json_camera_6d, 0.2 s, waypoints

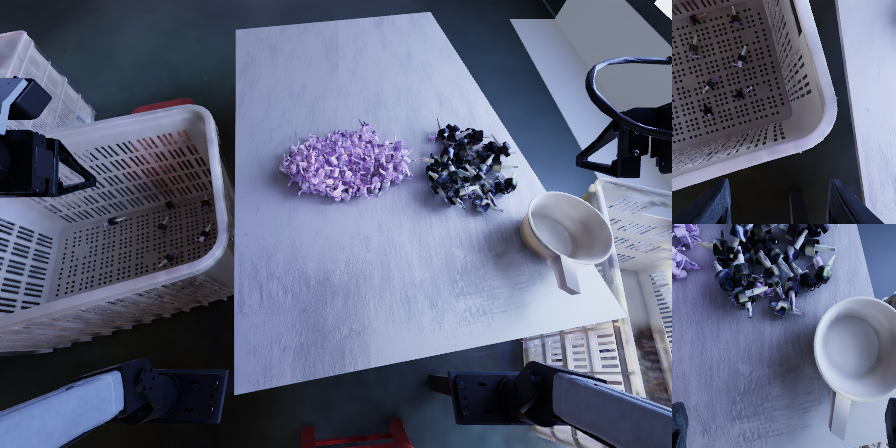R 361 -81 329, 1 -3 100, 100 1 -1, 98. L -366 -61 362, -1 4 100, 100 -2 1, 47. Camera 572, 0 -46 -89
{"right": {"position": [0.361, -0.081, 0.329], "rotation": [0.012, -1.000, -0.027, 1.000, 0.012, -0.009], "gripper": 0.098}, "left": {"position": [-0.366, -0.061, 0.362], "rotation": [-0.022, -0.999, 0.045, 1.000, -0.021, 0.015], "gripper": 0.047}}

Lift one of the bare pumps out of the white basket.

{"right": {"position": [0.361, -0.081, 0.329], "rotation": [0.012, -1.000, -0.027, 1.000, 0.012, -0.009], "gripper": 0.098}, "left": {"position": [-0.404, -0.052, 0.420], "rotation": [-0.061, -0.996, 0.059, 0.998, -0.059, 0.036], "gripper": 0.046}}
